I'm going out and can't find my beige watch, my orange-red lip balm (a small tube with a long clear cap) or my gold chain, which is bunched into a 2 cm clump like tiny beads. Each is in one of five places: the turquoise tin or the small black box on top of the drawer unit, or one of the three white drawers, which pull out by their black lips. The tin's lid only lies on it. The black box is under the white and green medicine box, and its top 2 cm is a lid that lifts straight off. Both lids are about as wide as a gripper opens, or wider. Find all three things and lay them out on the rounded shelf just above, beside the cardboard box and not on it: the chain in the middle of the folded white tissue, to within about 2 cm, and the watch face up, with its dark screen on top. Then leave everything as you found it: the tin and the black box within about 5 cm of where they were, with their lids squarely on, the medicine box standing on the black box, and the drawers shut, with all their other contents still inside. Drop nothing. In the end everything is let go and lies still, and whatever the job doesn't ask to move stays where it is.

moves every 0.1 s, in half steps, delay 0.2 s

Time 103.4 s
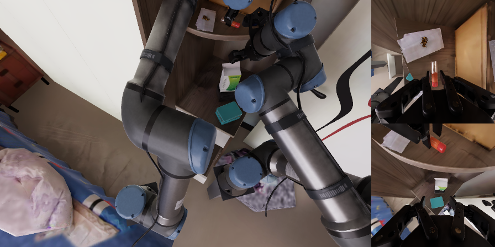C565 R550641380490587548598499521068 L539624413498595531550474583030

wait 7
L499480494
L499458487
L486460472501504506500
L471478460499508512500
L442506433497518520500
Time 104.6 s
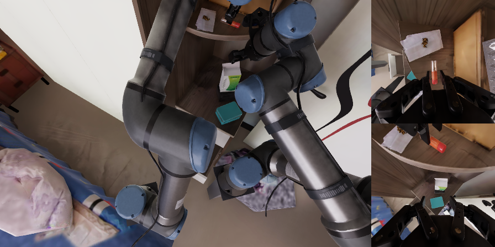C565 R550641380490587548598499521068 L539620412498595531550474583030

L424512414497522522500
L411530398495528521500
L410536396494528517500
L425560400493528511500
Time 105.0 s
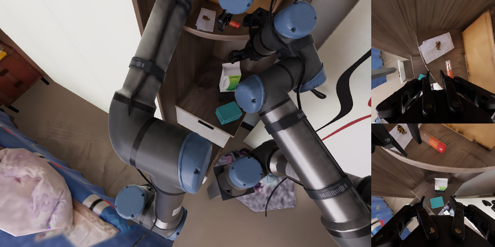C565 R550641380490587548598499521068 L529621399490595529562483577030

L440576405494526509500
L459602416492528506500
L466616420491528504500
L477630426489530503500
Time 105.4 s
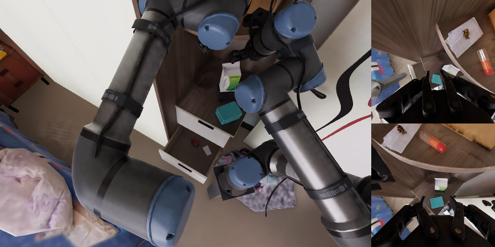C565 R550641380490587548598499521068 L516633381488595527575491565030

L484632430491530504500
L491634434491532504500
L495636435493532504500
L499636436493532504500
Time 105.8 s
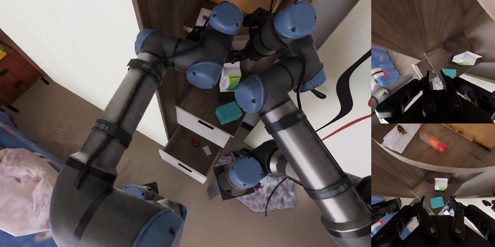C565 R550641380490587548598499521068 L512656368490597523586497550030

L499638436495532505500
L499638436495534505500
L499638436495534505500
L501636435495534505500
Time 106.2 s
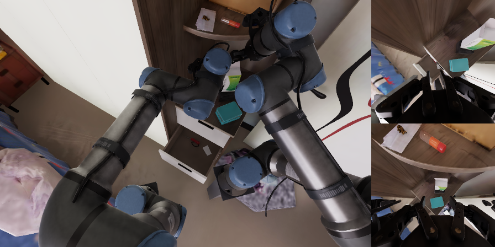C565 R550641380490587548598499521068 L512682357491598520595502532030

L501636435495532505500
L499638434493532502500
L499640436493532502500
L499640434493534502500
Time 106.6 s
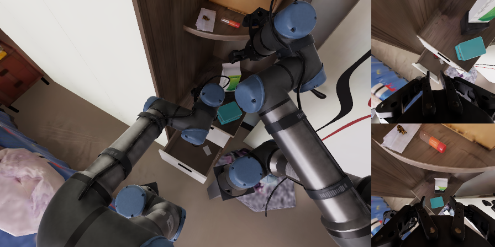C565 R550641380490587548598499521068 L512706345493598519599505511030

L499640434495534505500
L498638432493534502500
L498638432491532502500
L498636430491532502500
